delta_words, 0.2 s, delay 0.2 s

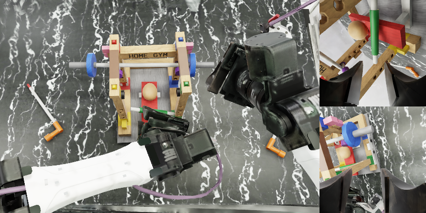R 144 546 255, -13 72 68, 91 36 -20, 48. L -22 666 211, -8 72 69, -27 65 -71, 33. Camera 803, 2 94 34, 100 -2 0

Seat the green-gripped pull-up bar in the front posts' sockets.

R right 0 tipaway 0 close 1 L left 1 down 1 near 1 tipaway 0 close 1
